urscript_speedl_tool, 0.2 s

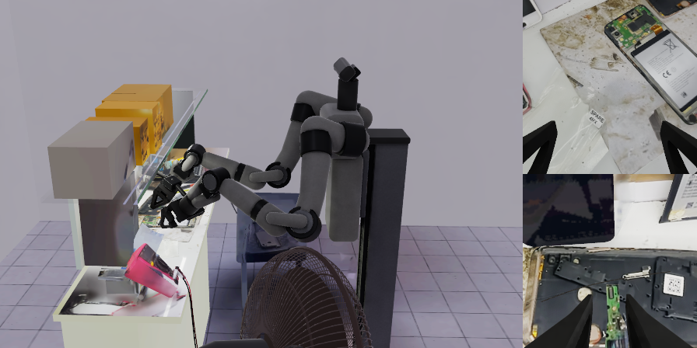R -373 789 1853, -63 78 7, 12 0 99, 27. L -270 741 1613, -56 70 44, 62 0 79, 83. Base. Camera 810, 0 34 94, 100 0 0

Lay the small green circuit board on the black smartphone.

speedl(in_tool([-0.004, -0.001, 0.005, 0.01, 0.01, -0.01]), a=5) # right
rq_move(181) # right
speedl(in_tool([0.007, -0.001, -0.002, 0.00, 0.02, 0.01]), a=5) # left
rq_move(15) # left
set_base([0.000, 0.000, 0.00])
